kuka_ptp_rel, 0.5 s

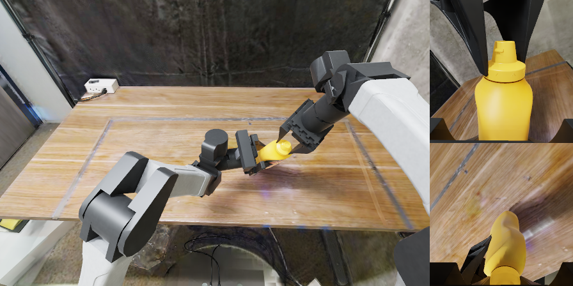R joints 6 107 110 -66 -5 50, 414 -155 213, 43 13 -89, -58 -72 -39, 37. L joints -29 129 78 50 47 28, 459 -136 117, 23 -97 -3, -87 -20 -44, 43. Camera 30 11 622, 69 3 -72, 2 -100 -1

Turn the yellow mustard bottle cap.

R: PTP_REL {A1 3.80, A2 2.61, A3 5.69, A4 -2.96, A5 2.01, A6 -32.75}
R: GRIP(23.9)
L: PTP_REL {A1 -0.30, A2 0.13, A3 -0.18, A4 0.34, A5 -0.28, A6 -0.02}
L: GRIP(20.2)
